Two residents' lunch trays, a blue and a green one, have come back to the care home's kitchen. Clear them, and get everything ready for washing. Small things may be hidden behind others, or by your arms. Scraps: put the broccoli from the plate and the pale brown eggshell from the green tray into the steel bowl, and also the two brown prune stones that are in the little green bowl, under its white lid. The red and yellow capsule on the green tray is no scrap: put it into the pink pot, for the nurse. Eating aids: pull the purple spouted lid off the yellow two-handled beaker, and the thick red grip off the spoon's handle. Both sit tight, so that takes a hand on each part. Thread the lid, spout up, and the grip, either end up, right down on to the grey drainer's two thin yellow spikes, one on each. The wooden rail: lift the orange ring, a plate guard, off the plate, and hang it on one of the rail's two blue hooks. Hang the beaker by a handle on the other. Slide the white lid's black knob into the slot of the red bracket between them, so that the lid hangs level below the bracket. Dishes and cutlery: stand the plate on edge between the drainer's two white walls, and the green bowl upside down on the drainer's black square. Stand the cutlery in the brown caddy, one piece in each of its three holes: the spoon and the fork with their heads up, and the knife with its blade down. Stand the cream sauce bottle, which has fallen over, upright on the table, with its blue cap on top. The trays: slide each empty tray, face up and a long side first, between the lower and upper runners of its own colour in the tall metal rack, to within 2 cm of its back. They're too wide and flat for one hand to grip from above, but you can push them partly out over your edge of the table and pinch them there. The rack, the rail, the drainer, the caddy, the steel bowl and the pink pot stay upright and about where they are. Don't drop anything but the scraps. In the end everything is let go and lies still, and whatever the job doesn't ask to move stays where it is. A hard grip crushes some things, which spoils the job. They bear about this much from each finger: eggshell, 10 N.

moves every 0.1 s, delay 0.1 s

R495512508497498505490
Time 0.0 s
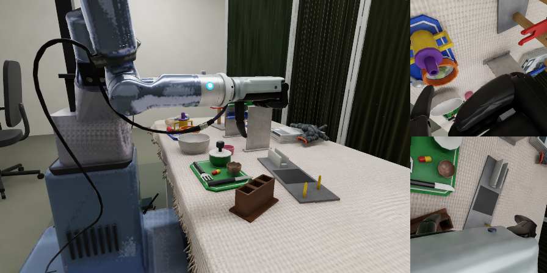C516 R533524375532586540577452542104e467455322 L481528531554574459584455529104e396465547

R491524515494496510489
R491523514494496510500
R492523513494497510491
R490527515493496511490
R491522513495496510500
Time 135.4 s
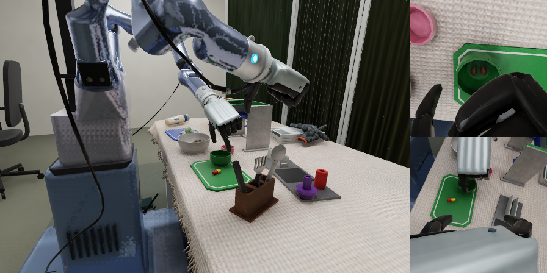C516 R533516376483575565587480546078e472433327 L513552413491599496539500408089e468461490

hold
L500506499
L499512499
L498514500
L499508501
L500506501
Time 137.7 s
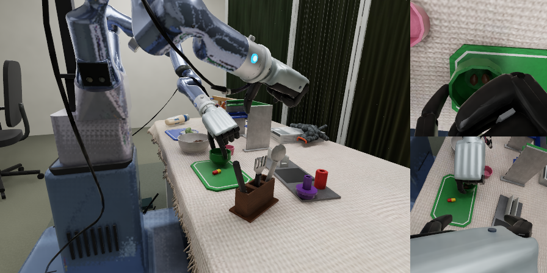C516 R533516376483575565587480546078e472433327 L511555413491600496539500408067e466465490

L500472507494496501490
L494471513490494501490
L498481510493495501490
L497489510491494501490
L492491515487492500490
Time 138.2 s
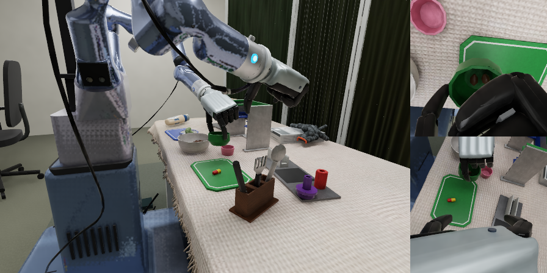C516 R533516376483575565587480546078e472434327 L509544418491597479547486413067e465461502

R493504512504501504500 L492493519486491500490
R486508525508501508500 L493493516487492500490
R486509524507501508500 L494495512490494500490
R487509523507501508500 L493495511490494501490
R484510526508501510500 L493494513489493500490
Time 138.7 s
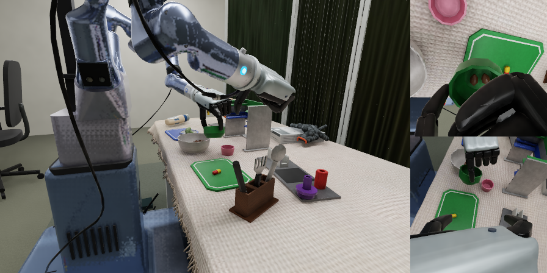C516 R527519386477565572589484543078e474436328 L506541425493591460558471424067e460468513

R485509523507501509500 L493496512491494500490
R487509522508501509500 L493496511490494500490
R485511526509501510500 L492494513488494500490
R486510523507501508500 L493496512490495500490
R486509523507501508500 L495495513491494500490
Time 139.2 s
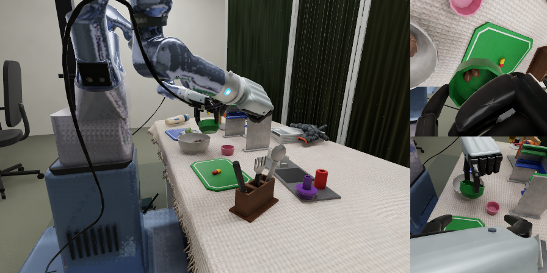C516 R519524399468549581591493540078e476444329 L502539431498582443566458438067e452475520

R484510526509501510500 L493494514489493500490
R485508523507500509500e501518499 L494496512491494500490
R487509522507501508500e500519500 L494496511491494500490
R485509527509501509500 L493494513489493500490
R486509524508501508500 L494496512491494500490
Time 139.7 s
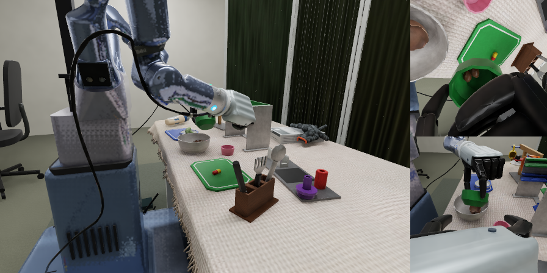C516 R511529413462529588592502539078e478454330 L499536439505569427574449457067e443483524

R487508523507501508500 L494496512491494499490
R485509526508501510500 L493495514489493500490
R487509523507501509500 L493496512491494500490
R487509523507501508500 L494495512491494499490
R487508524508501508500 L493495513490494500490
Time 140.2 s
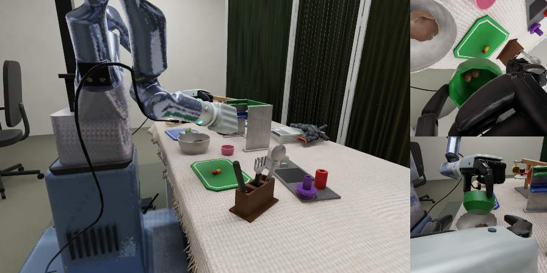C516 R504533425461512591592511538078e479465333 L496534444513556418578443474067e436488525

R487508523508501508500 L494497512491494500490
R495505512504501504500 L497498506495497500490
R496504509503500503500 L497498505496498500490
R496504510503501504500 L496497506495497499490
R493503512503500504500 L497498506496497499490
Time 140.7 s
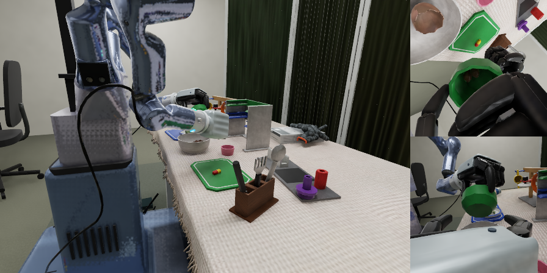C516 R499536433461500592591516539078e479474336 L494532449519546413580441487067e431492525

R495503509503500503500 L497498504497498500490
R497503507503500502500 L498499504497498500490
R497502506502501502500 L498499502
R497502506502501502500 L498499502498499500490
R498502505502501502500 L498498503498499500490
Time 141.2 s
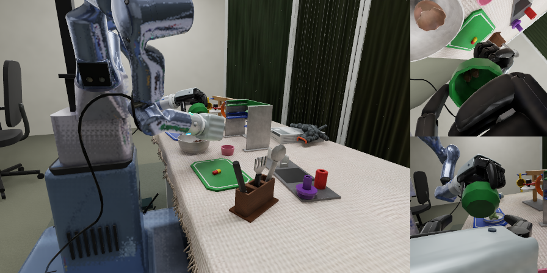C516 R497537437461493592590519539078e478478338 L493532451522541411581441493067e428494524

R498502505501500502500 L498499503498498500490
R499501504 L498499502
hold
hold
hold
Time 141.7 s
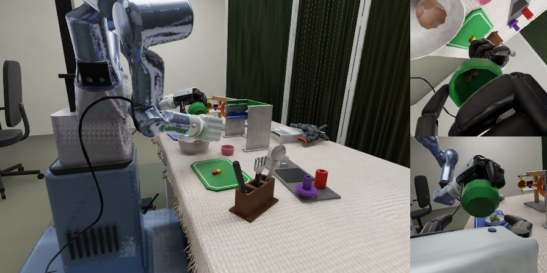C516 R496538439461492592590520540078e478480340 L492531451523539411581441495067e427494524

hold
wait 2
R498496506
R496493513
R495491515502500501500
R496493512
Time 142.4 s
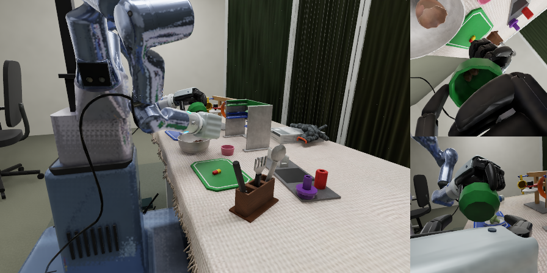C516 R495536443461491592590519540078e478480340 L492531451523539411581441495067e427494524

R497495509
R499496506
R499497505
R498497505
R497496506
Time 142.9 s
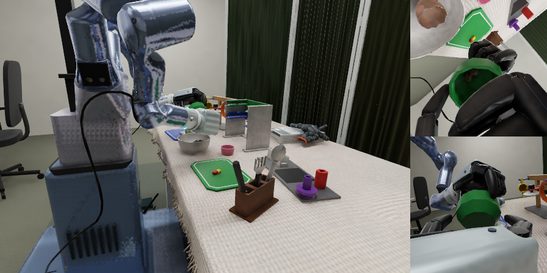C516 R494534446461491592590519540078e479481342 L492531451523539411581441495067e427494524

R498496507
R498496507
R498497504
R499499501501500501464
R500500500500500501464
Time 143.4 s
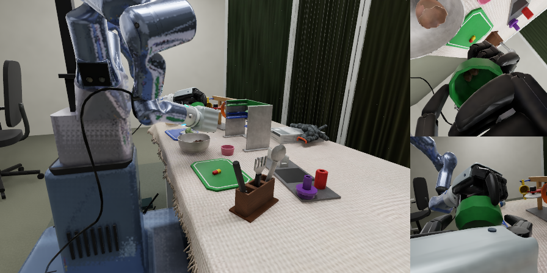C516 R493533448462490592590520540067e479482342 L492531451523539411581441495067e427494524

R499500500500499500485
R499500500500499500485
R499500500500500500485
hold
hold
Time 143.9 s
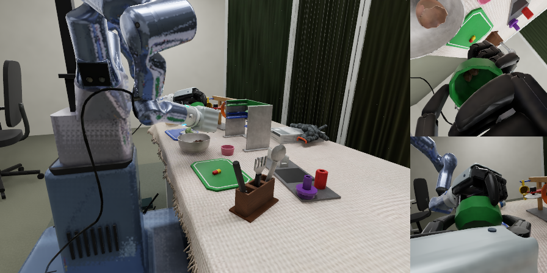C516 R493532448461490592590520540067e479482342 L492531451523539411581441495067e427494524

hold
hold
L501500500500500500523
L501500500500500500523
L501500500500500500511
L500501500500500500505
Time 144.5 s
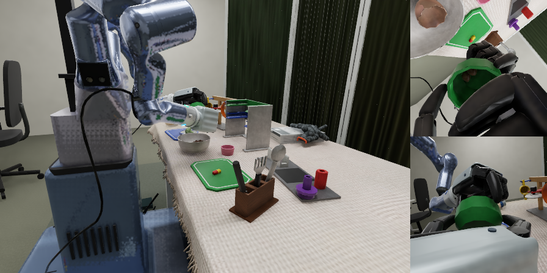C516 R493533448461490592589520540067e479482342 L492531451523539411581441495078e427494524

hold
hold
hold
R499507497495497495490 L497495512
R498515495489494489490 L493489524
R498518494487493488490 L492493532505503499500
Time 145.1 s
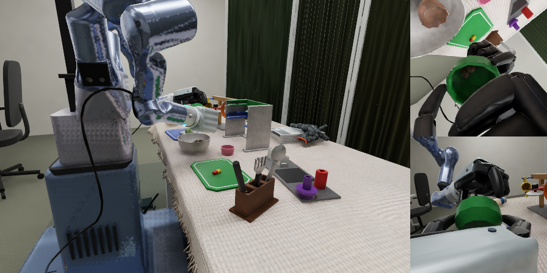C516 R492535447457501590589515543067e480481343 L491529456523539411581441495079e427491527

R497518493487493489490 L492499533510507499500
R497517493487493488490 L494506528513509499496
R497516494488493488490 L495510521515510500500
R497512497489493488490 L495513518516511500500
R498509499489493488490 L496513518515511500500
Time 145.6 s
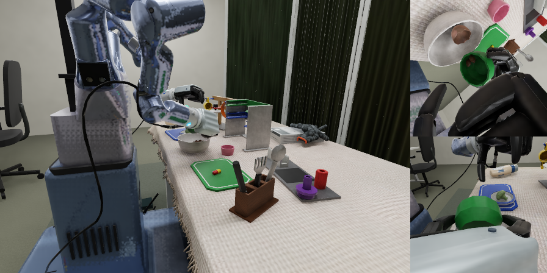C516 R490544445449533580585506552067e484477345 L488532469510558419578444470079e430478536

R499504501490492488490 L496513518515511499500
R500501502490492487490 L496513519516511499500
R500499504491492487490 L495513519516511500493
R499498505491492487490 L495513519515510500493
R499499505491492486490 L496514519515510500495
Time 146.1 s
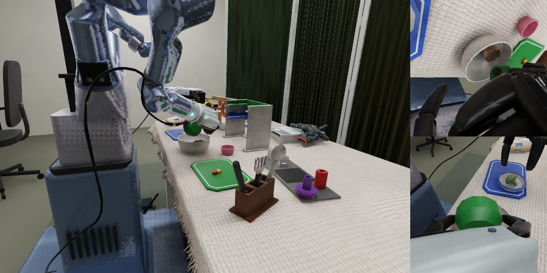C516 R489545446449559563576496565067e489472350 L486539479497578437569456443074e436468538

R498498505492491487490 L496514519515511500500
R498499504493491487490 L496513519516511499500
R498499504493491486490 L495513519516511499500
R497500504493490486490 L495513519515511500494
R497500504494490487490 L496513520515510500494
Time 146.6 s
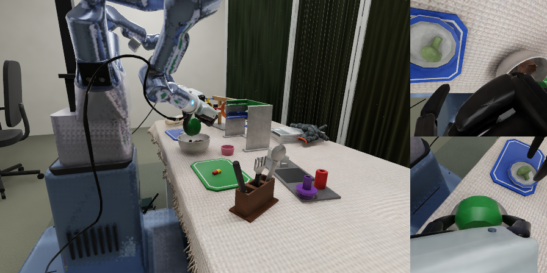C516 R488544449458579544561488579067e493468357 L484545489488592462555474421067e441460538

R498501503494490486490 L496513519515510500500
R498501503495491487490 L496512518514510500500
R498500502497494493490 L497508512509507500500
R498500501497495494490 L498507510508505500495
R499501501497495492490 L497507510508505500495
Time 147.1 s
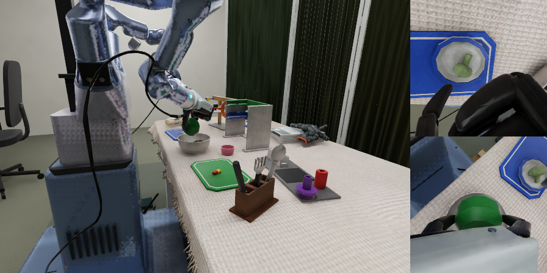C516 R486545450469590532545485588067e496466362 L483550496485597483544491410061e445456536

R499501501498496494490 L497506509507505500500
R498501501498496495490 L497505507506504500500
R499500501498496496490 L499504506505504499500
R497500502497493492490 L499502503502502500500
R497502501496490487490 L499501502
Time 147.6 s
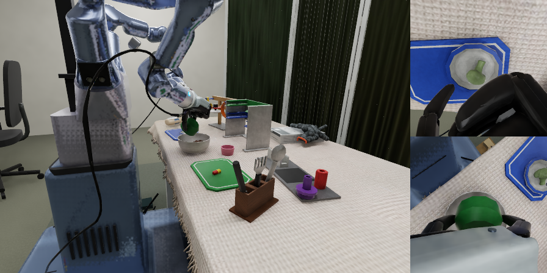C516 R486545451478594525535484592067e497465366 L483553499484598492538499408059e446454535

R496502503496489486490
R496502503495489486490
R498500502497493492490
hold
hold
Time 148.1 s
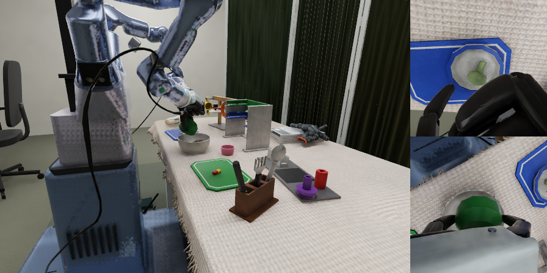C516 R484546452492598517519485597067e498463370 L483553499484598492538499408059e446454535

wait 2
R512493493499502497490
R523486487499504495490
R518489490500504496490
R518499488499504496490
R525504483498505494490
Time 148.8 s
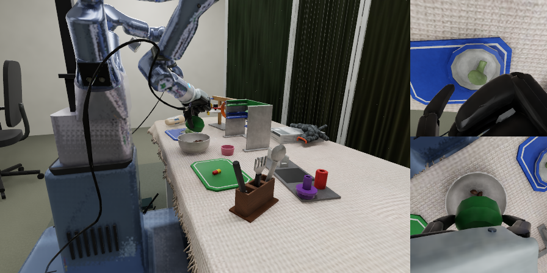C516 R491543447498599516522485596067e498459367 L482553499484598493538499407059e446454535

R533505481498507492490
R521503488499504496490
R519503486498504497490
R525503481498504495490
R530504477498506494490
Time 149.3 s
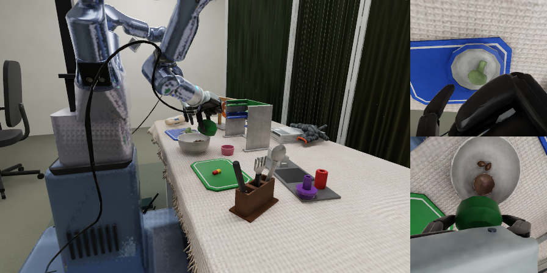C516 R504545439509599512529486595067e498459363 L482553499484598493538499407059e446454535

R520502485498504496490
R518502485498503497490
R523502479498504496490
R528503475498506495490
R518502485499504497490
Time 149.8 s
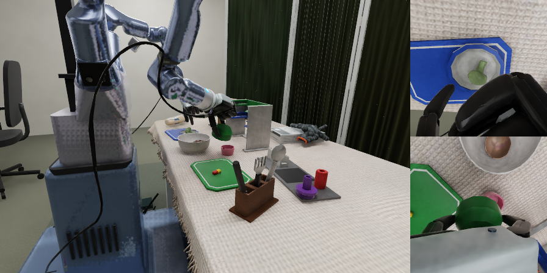C516 R517546428518598507536487592067e496457358 L482553499484598493538499407059e446454535

R518501484498504498490
R522501478498504497490
R527502473497505496490
R517502482498503498490
R517501483498504498490
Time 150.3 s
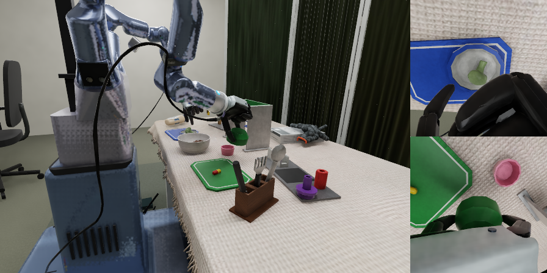C516 R526546419522597503541488590067e496456355 L482553499484598493538499407059e446454535

R521502478498505497490
R526502473497506497490
R517501482498503498490
R518502483498503498490
R522504478497505497490
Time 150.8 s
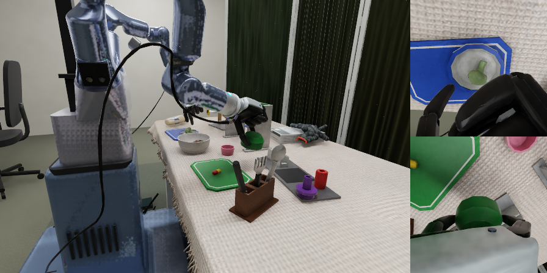C516 R536547409526597498547489588067e495455353 L482553499484598493538499407059e446454535

R527504474497506497490
R517503483498504499490
R518504484497505498490
R524507481496506498490
R527507480496507498490
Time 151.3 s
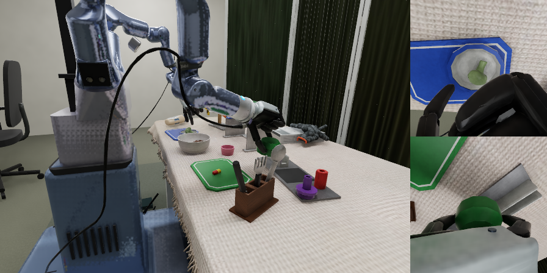C516 R548549399530595490554492583067e495456353 L482553499484598493538499407059e446454535

R518505487497505499490
R515506494497505499490
R515508497497505499490
R513508497497505500490
R511507497497504500490
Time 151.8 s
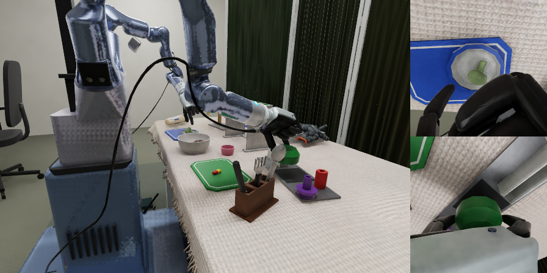C516 R557553394530593481562496579067e495458355 L482553499484598493538499407059e446454535

R509505499498503500490
R507504499499502500490
R507504499499502500490
R506504499499503500490
R506503500499503500490
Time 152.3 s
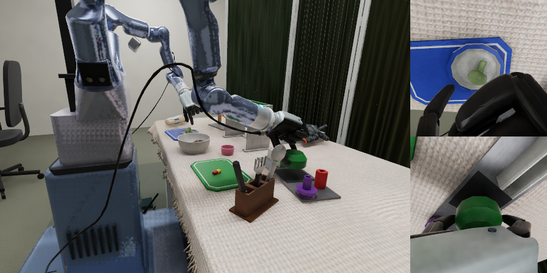C516 R561556393529593476566499576067e496460358 L482553499484598493538499407059e446454535

R506503499
R504502500
hold
hold
hold
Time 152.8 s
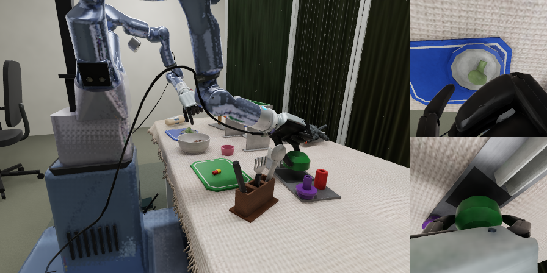C516 R562556393529593476566499575067e496462359 L482553499484598493538499407059e446454535

hold
R499506501499501500490
R499510501
R499510501
R500505499
R499506499
R499507499
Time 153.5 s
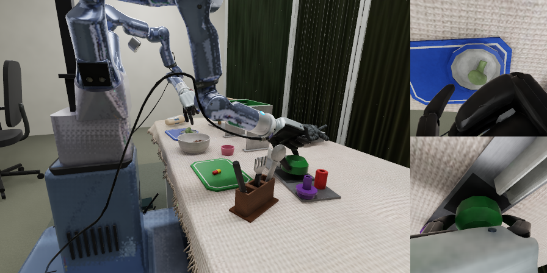C516 R562560393529592475567499574067e496465360 L482553499484598493538499407059e446454535

R499508499
R499508499
R499507499
R499504499
R499501499
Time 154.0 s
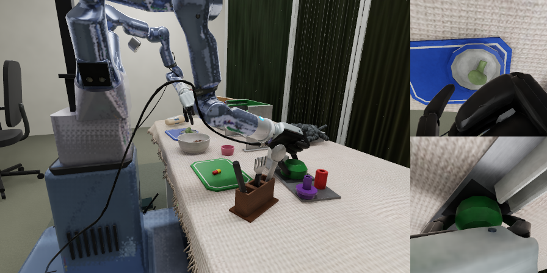C516 R562563394529592475567499574067e495468361 L482553499484598493538499407059e446454535

hold
hold
hold
hold
R501500499500500500522
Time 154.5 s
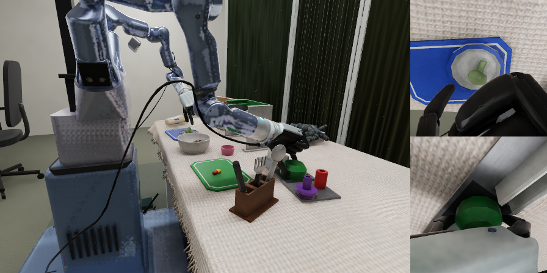C516 R561563394529592475567500574067e495468361 L482553499484598493538499407059e446454535

R500500499500500500522
R500500500500500500510
R500500500500500500505
hold
hold
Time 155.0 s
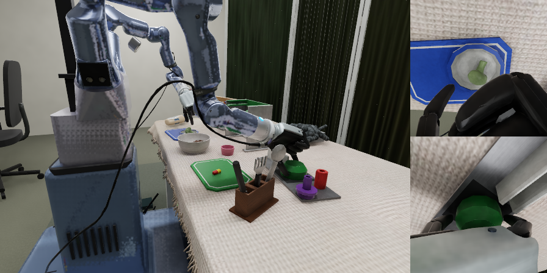C516 R561563393529592475567500574076e495467360 L482553499484598493538499407059e446455534

hold
R500489500 L499506499501507499500
R500479500 L497512498501512498500
R502483501 L497509498501509498500
R500487502 L497509498500507499500
R499486502 L498510500500507499500
R501484502 L497510499501507499500
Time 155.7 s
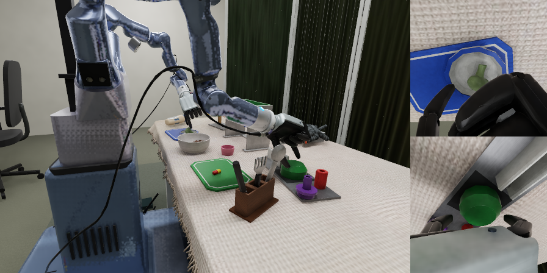C516 R561555393529592474567500574076e496461359 L482558499486599496523499403059e447462532

R500488502 L497508499501506499500
R500494501 L498507499500503500500
R500498501 L498507499
L498507499
L499507500
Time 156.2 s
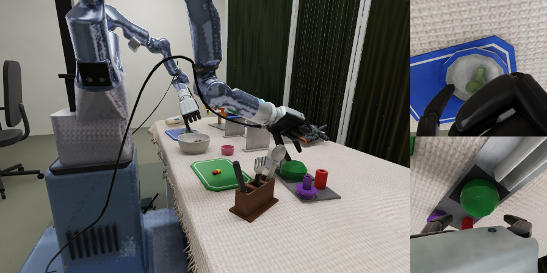C516 R561552393529592474567500574076e497457359 L481561499487599497518500402059e447468530

L499507500
L499506500
L499503500500501500495
L499502500500501500495
L498502501501500500493
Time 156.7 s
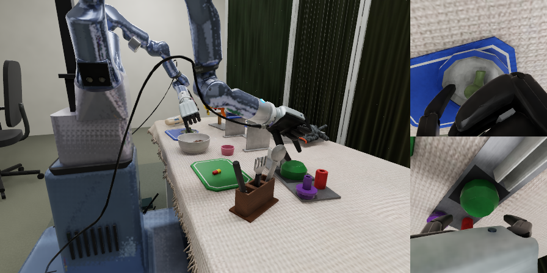C516 R561552393529592474567500574076e497457359 L481563498487599497517499401054e446471530

L498502502501500500493
L499501502501500500493
L500501502501500500493
L500501501500500500493
L500501500500500500493
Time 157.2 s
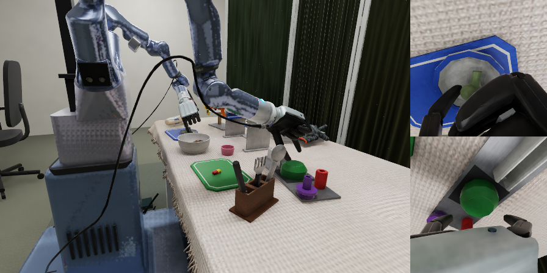C516 R561552393529592475567500574076e497457359 L481564499487599498517500402035e446470530

L500499499500500500493
L500499499500500500493
L501499500500500500493
L501500500500500500493
L501500500500500500495
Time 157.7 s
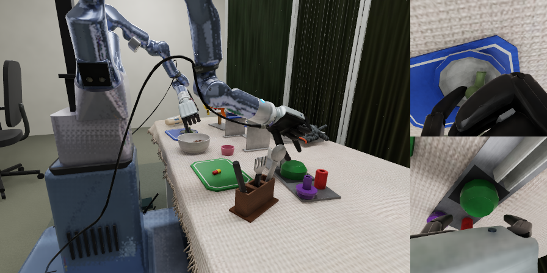C516 R561552393529592475567500574076e497457359 L480564499487599498517500401028e446470530

L500500499500500500495
L500500499500500500507
hold
hold
hold
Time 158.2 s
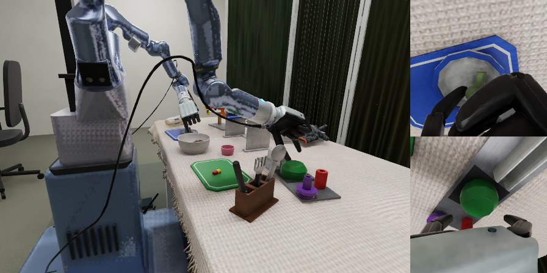C516 R560552394529593476566500576076e496455357 L480563498487599498517500401028e447466530

R489495501500493502495 L500485500
R478490501500487503495 L500470498
R480492497499488503500 L502471499
R480495498499488503493 L502475490499500502507
R478494498499487503495 L501475480499500504500
R478495497498488503495 L502475477499500503500
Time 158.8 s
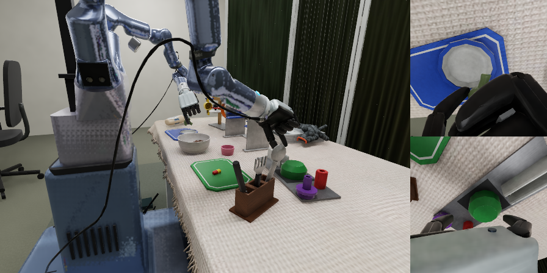C516 R550547394528594482547503588071e495449353 L481549493483599497517500401018e451453529

R479496498499488503493 L502481474499500503496
R478497499499487503493 L503486470499500504495
R478498497499487502500 L503487467499500505500
R500500500500500500500 L500500500500500500500
R500500500500500500500 L500500500500500500500
